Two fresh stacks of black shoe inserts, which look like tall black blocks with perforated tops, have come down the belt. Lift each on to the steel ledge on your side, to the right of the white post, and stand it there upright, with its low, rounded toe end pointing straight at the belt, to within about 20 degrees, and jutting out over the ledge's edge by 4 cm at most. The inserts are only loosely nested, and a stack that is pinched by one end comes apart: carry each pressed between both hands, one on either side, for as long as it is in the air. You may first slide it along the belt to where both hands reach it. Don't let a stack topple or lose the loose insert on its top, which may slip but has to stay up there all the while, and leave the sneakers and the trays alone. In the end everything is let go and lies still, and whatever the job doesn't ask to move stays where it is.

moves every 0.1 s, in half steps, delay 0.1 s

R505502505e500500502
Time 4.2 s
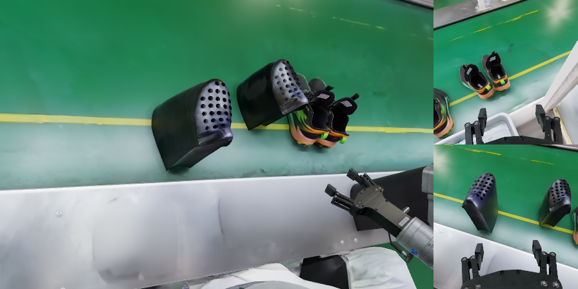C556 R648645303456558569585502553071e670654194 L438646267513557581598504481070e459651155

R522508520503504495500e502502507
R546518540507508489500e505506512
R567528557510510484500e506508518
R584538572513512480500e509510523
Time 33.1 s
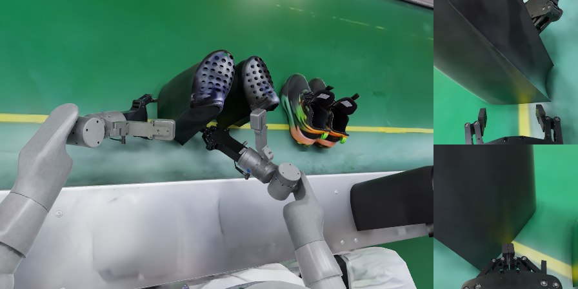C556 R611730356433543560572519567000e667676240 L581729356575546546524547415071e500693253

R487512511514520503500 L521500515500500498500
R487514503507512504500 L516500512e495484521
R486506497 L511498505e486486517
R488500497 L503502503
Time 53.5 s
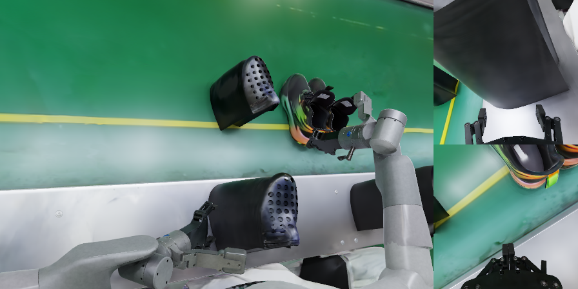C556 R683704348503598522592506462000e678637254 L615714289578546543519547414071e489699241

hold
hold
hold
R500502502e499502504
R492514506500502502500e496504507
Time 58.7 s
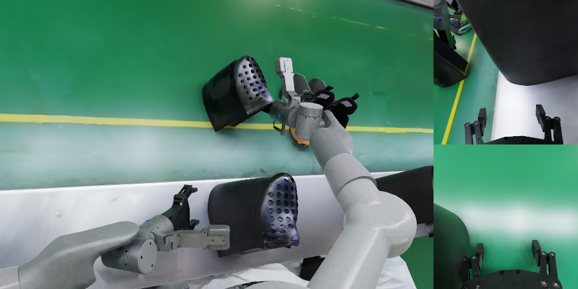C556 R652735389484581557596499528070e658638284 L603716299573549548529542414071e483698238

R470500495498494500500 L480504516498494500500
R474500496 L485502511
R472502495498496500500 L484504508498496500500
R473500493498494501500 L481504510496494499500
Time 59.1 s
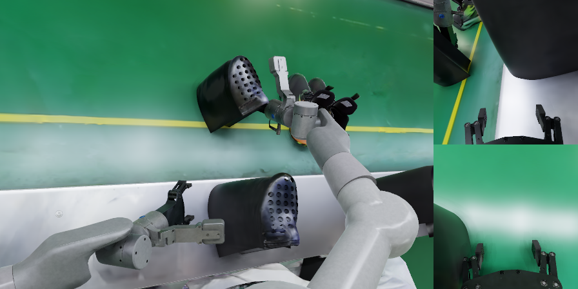C556 R647735389482581556595499531070e658638284 L600716301571550550531541414071e482698237

R469500493498494500500 L478504513496494501500
R469502493498494500500 L481502512
R471502493498494500500 L483502512498496500500
R471500493498494500500 L480502514498494500500
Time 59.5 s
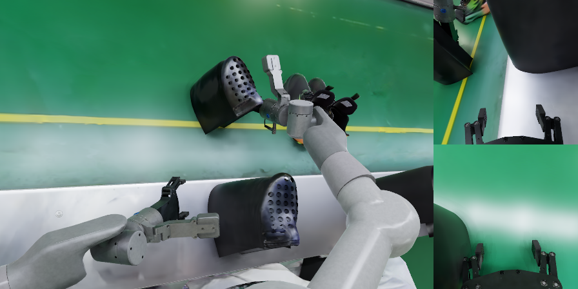C556 R642735387481582554594499535070e658637284 L596717304570551551534539415071e480698236

R467500492498494501500 L480504514498494500500
R471500493 L481504510498496500500
R471502491498496500500 L481504510496496501500
R469500491498494500500 L481504512496494501500
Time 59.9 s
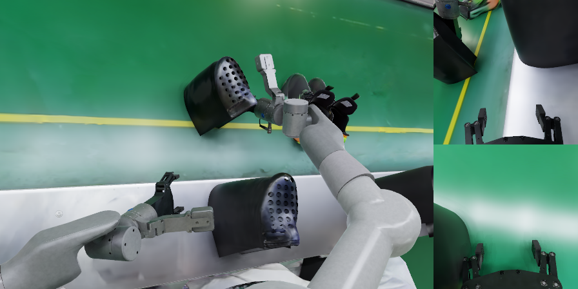C556 R637735386479582553593499538070e658636284 L593718306568551552536538415071e479698236

R467500490498494500500 L480504514498494500500
R475500494 L484504508
R475500492498496500500 L484504508498496500500
R473500492498494500500 L481504510496496499500
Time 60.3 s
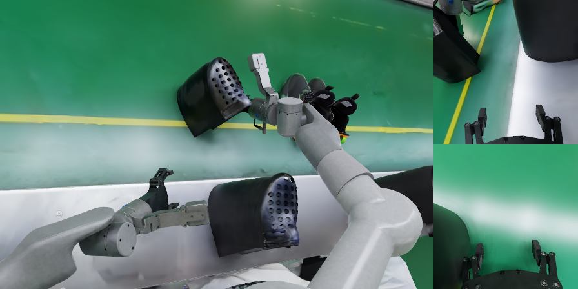C556 R632735385478583551591499541070e658635284 L590718308567552554539537416071e478698235

R468500488498494500500 L479504511496494501500
R472502489 L481504510
R472502489498496500500 L483504510498496500500
R472500489 L479506511498496500500
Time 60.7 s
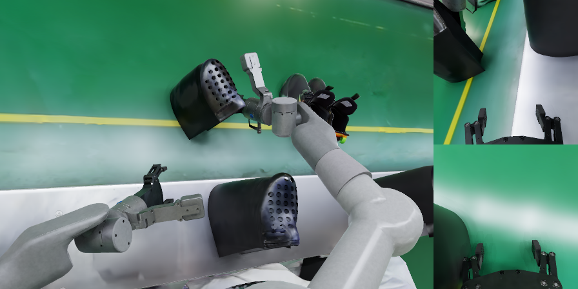C556 R627735383477583550590499543070e657635285 L586719310565553554541536416071e477698234

R468500488498494500500 L477506511496494499500
R472500489 L481506510496494501500
R472498489 L482504508
R470500489498496501500 L481504510498496500500
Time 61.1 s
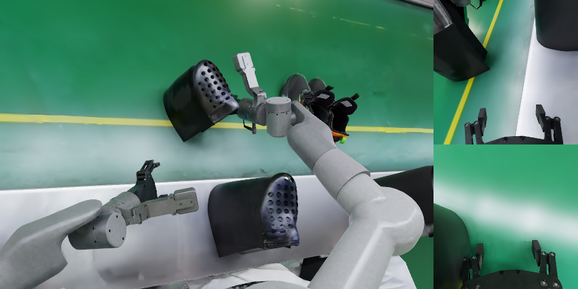C556 R622736381476584549589499546070e657634285 L582720312563554555544534417071e475697233

R468500488498494501500 L479504511498494500500
R474500490 L481504510
R472498489500496500500 L481506510496496501500
R470498487498496500500 L479506509496494501500
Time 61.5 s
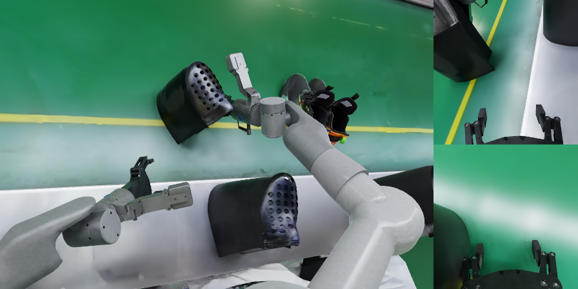C556 R617736379474584548588499548070e657634285 L579720314562555556546533418071e474697232

R468498486498496500500 L479506511498494500500
R472498489 L481506510
R470500489498496500500 L479506509498496500500
R470500487498494500500 L477506511496494501500
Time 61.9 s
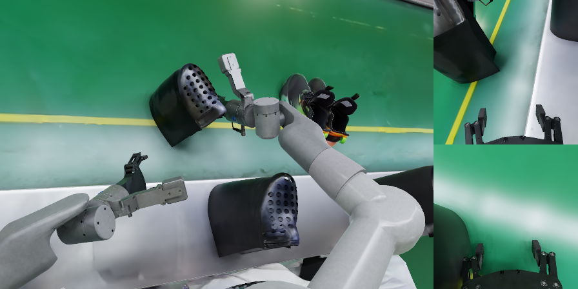C556 R612736376474585546586499550070e657633285 L575721316560555558549532419071e473697232

R466498486498494501500 L477508511496494501500
R474498490 L482506508
R474498490500496500500 L480508507496496501500
R471500485 L479508509496494501500
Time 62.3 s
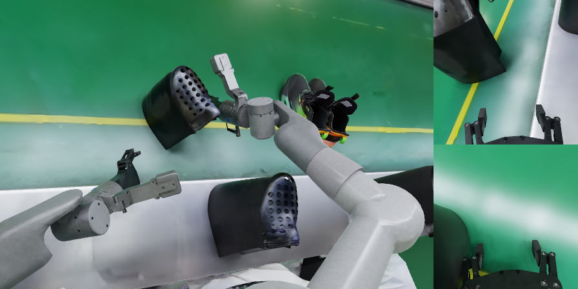C556 R607736374473585545585500553070e656633286 L572721317558557558551531419071e472697231

R469500484498496500500 L477508511498494500500
R472498487 L480508507498494500500
R472498487 L480508507496494501500
R471498485498498500500 L480508507496494501500
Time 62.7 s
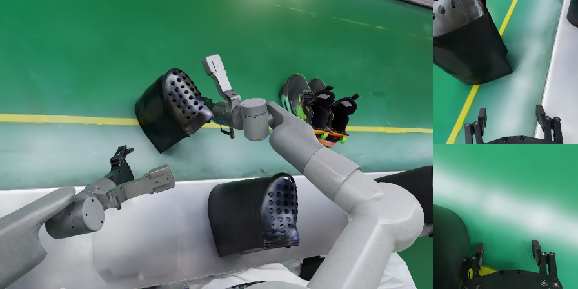C556 R602736371472586544584499554070e655632286 L568722319556557559553529421071e471696230

R469500482 L477506511
R476498488498496500500 L482508508498496501500
R477498486 L482508508496496501500
R473498485 L480506507496494499500
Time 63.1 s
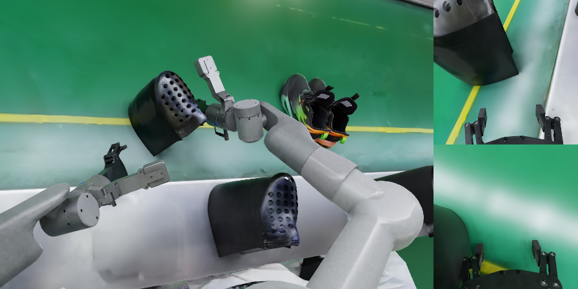C556 R598736369472586543583499555070e655632287 L565723321555559560555528422071e470696230

R469500482498496500500 L477506511498494500500
R473500485 L480508507
R477500486 L482506508498496501500
R479498487 L482508506496496501500
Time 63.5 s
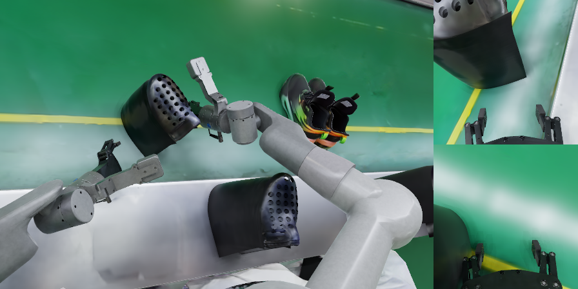C556 R593736366472587542582499557070e654632287 L561724322553559561558527423071e469696229

R477498486498496501500 L482506506496496499500
R478498489 L482506506
R480500491 L485506505498496500500
R483500492 L489506503
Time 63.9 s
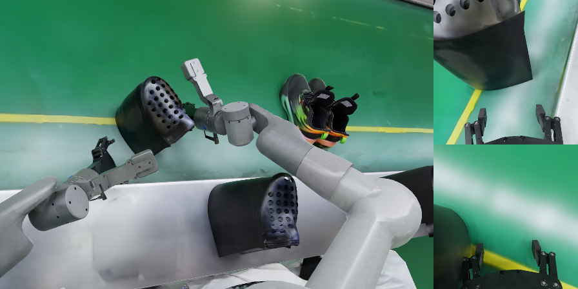C556 R590736364471587541582500558070e654632288 L558724323552560561559526424071e469696229

R486500490 L489506503498496501500
R488500491500498500500 L489506503
R485500492 L489504503
R487500493 L489504503
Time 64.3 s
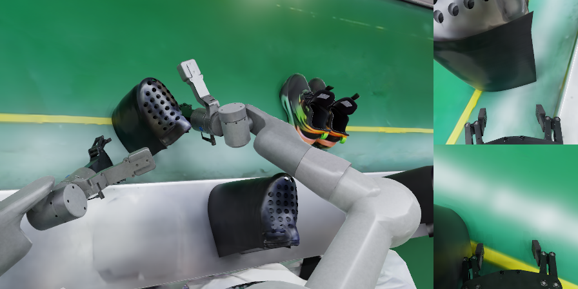C556 R588736362471587540581499558070e653632288 L557725324551561561560526425071e468696228

R487500493 L491504504498498500500
R489500493498498500500 L491504502
R489500493 L493504502498496500500
R489500493 L493504502
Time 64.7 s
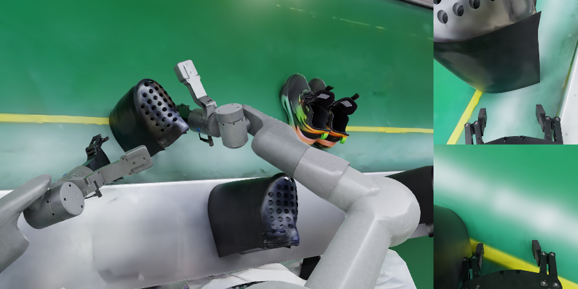C556 R586736361471587540581500559070e653632288 L555725325550561561561525425071e468695228

R491500496 L496502501
R491500496 L496502501
R491500496 L496504501
R491500494 L494504501
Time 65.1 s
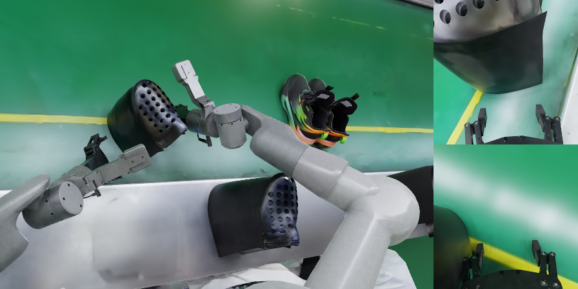C556 R585736361471587540581499559070e652632289 L555725325550561562562525425071e468695228

R491500494 L494504501
R491500494 L494504501498498501500
R491500496 L494504501
R491500496498498500500 L495502503
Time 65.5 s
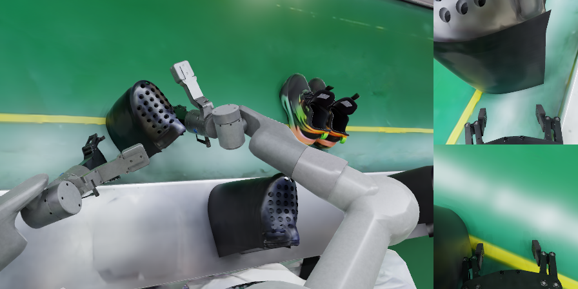C556 R584735360471587540581499559070e652632289 L553726325549562561562525426071e468695228

R491500496 L495500503
R491500494 L493502502500498500500
R495500497 L495502503
R497500497
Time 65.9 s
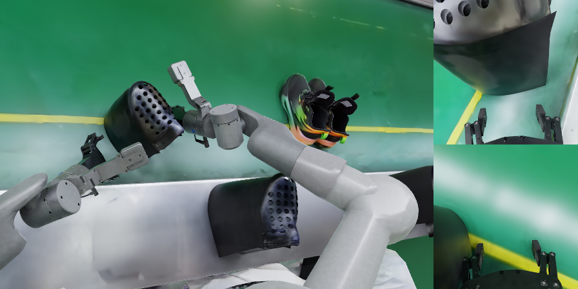C556 R583736359472588539580499560070e652632289 L553726325549562562562525426071e468695228

hold
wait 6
R498500500497492503460 L501502502
R500498498496486507460 L504504507
R506496499496484507460 L508506510
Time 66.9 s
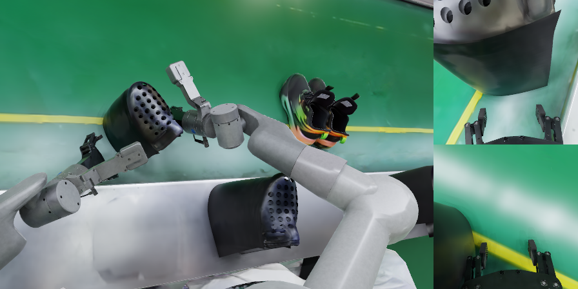C556 R581735358468587536577503563049e652632289 L553727326548562562563524426071e468695228

R507494498494484509461 L511504513
R501494496491482510472 L511504515500502500500
R499496494494480509488 L510504517
R496498491493478511500 L508506516
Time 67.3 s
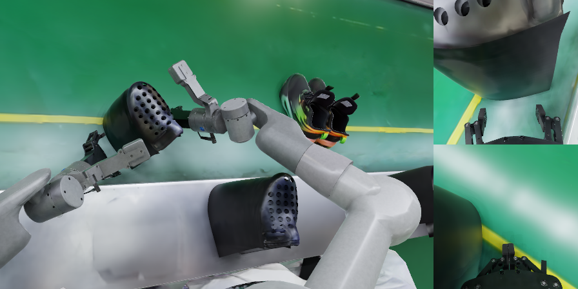C556 R580734356457586526567512573000e652631289 L554728328549563561563524426071e470696230

R491500487491476512500 L511506515502502500500
R491504487491474510500 L511506515
R489508485491474510500 L511506515500502500500
R493506488491474512500 L511506515
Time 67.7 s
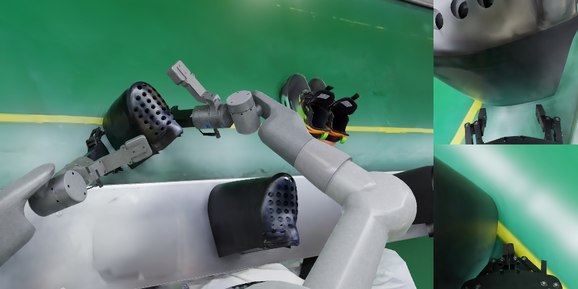C556 R577734353445583511551522583000e650632290 L556730331549562561562524425071e471696232

R497504489491474512500e478526513 L511506515502502500500
R500504492491474512500e474532514 L507506512
R496502493490472514500 L502506507500502500500
R497504495490470514500 L504504509
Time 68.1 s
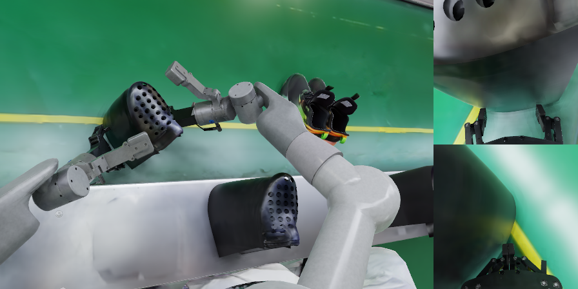C556 R575734349436577493530533589000e644637293 L558732333550562561562524425071e473696234

R497504495490470514500 L507504512502502500500
R495508495494484509500 L514498512502504499500
R494508492 L514492510
R491502487498498501500 L515486508502502499500
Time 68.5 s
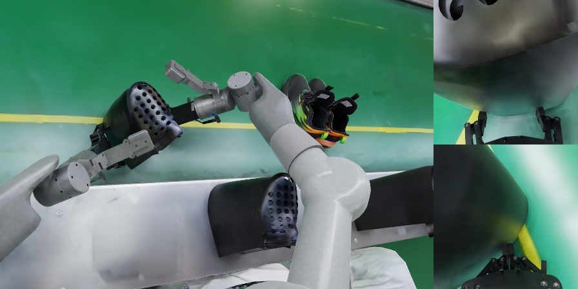C556 R575734348433571479513539591000e636644297 L558733335550562560561524424071e474696236

R484498482495494503500 L518482504505502497500
R483494484497494503500 L516480504505502497500
R483490486497496503500 L513476505505502497500
R485482486497496503500 L513466505505502497500
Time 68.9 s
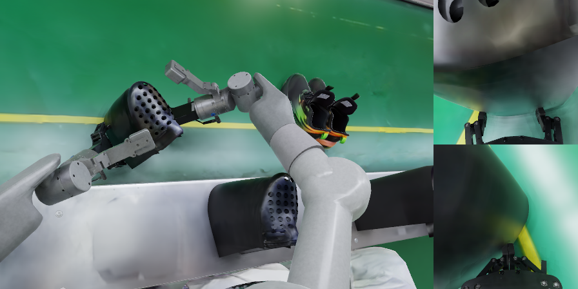C556 R575734348433571479514539591000e636643297 L559733335550562560561524424071e474696236

R485474486497496503500 L513458505505502497500
R485468486497496503500 L515450506505504495500
R485464486497496503500 L514446503505504495500
R485460486497494503500 L514444503505502497500
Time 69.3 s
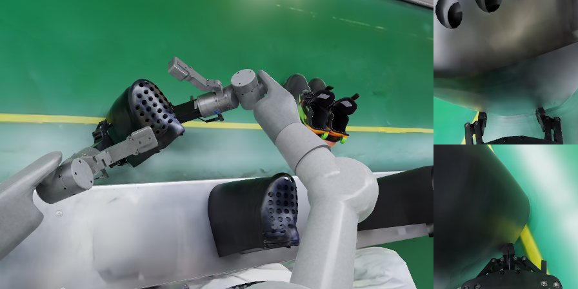C556 R575729348433571479514540591000e638640296 L559729335550562560561524424071e474695237

R485460486497494503500 L514444503505502497500
R487466487 L514450503505502497500
R487472487 L514454503505504495500
R487482487 L516466504505504495500
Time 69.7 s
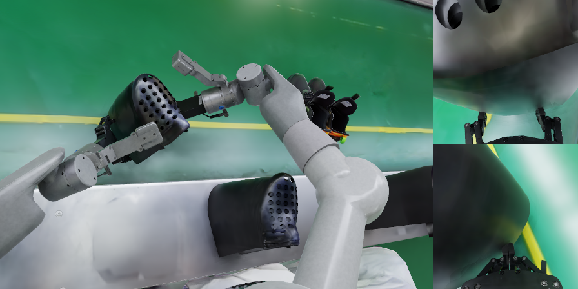C556 R575723349433571479513540591000e639637296 L559722336550562560561524425071e473694238

R485490486 L514474503505502497500
R485494484 L512480501
R485496484 L514482501
R485496484 L514482501505504497500
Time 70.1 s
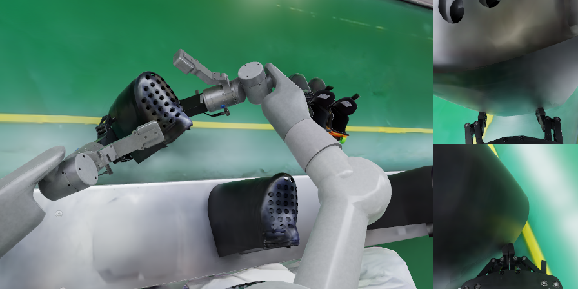C556 R575722349433571479513540591000e640636296 L559721336550562560561524425071e473694239

R485496484 L514482501505504497500
R485496484 L514482503505502497500
R485496484 L514482503
R485496484 L514482503
R485496484 L512482501
R486496482 L511482498
R485496476 L510482492503504497500
R484496472496496501500 L507484487503504497500
R482494463494498501500 L505484479
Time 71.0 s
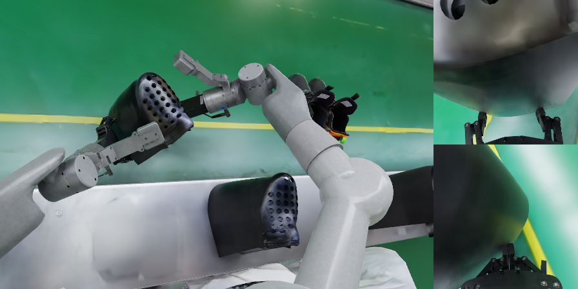C556 R575722347433571478513540591000e641635295 L559721334551562560561524424071e472694238

R481494458494498501500 L504486474
R483494467494496501500 L506486483
R481492467494496501500 L506486485
R478492462494496501500 L503486480505504497500
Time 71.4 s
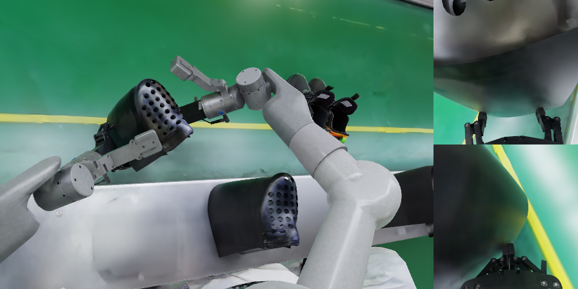C556 R574722343434572477515542590000e644633294 L558721330551562560560524424071e471695235

R479492458493498502500 L502486474505504497500
R480492456493498502500 L502486474
R480492456492498500500 L502486474502504499500
R478492456492498500500 L500488473
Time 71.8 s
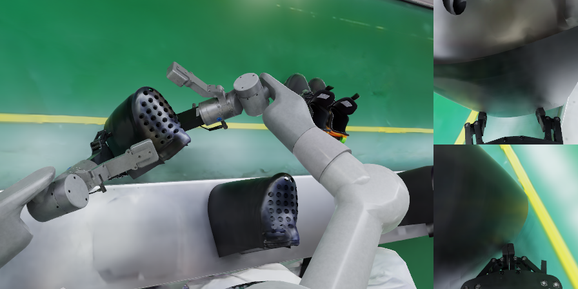C556 R573722338436573476517544588000e646631293 L557720325552562560560524423071e468695231

R477492459494498501500 L499488477503504497500
R477490459493498502500 L499488477503506497500
R477490458493498502500 L500486475503506497500
R478490456492500500500 L500486473503506497500
